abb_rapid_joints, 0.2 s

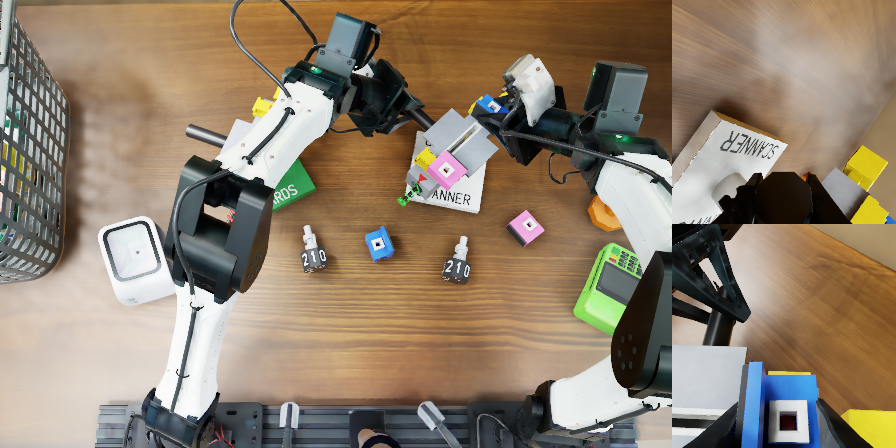R joints -7 101 65 -13 -41 -37, 446 -195 147, 57 60 -56, 72 -69 0, 34. L joints -25 135 109 -29 34 -71, 484 -81 94, 20 -71 -67, 48 -52 71, 20. Camera 30 32 906, 30 1 -95, 0 -100 -1
T_ROB_R: MoveAbsJ [-7.3,100.5,64.6,-12.7,-41.5,-37.1], vmax, fine, tool0;
T_ROB_R: g_MoveTo 33.9;
T_ROB_L: MoveAbsJ [-25.0,134.8,108.9,-29.0,33.8,-71.0], vmax, fine, tool0;
T_ROB_L: g_MoveTo 20.3;

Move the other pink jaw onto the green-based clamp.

T_ROB_R: MoveAbsJ [-6.6,101.3,65.2,-12.0,-40.7,-36.0], vmax, fine, tool0;
T_ROB_R: g_MoveTo 55.4;
T_ROB_L: MoveAbsJ [-25.0,134.8,108.9,-29.1,33.7,-71.2], vmax, fine, tool0;
T_ROB_L: g_MoveTo 14.3;
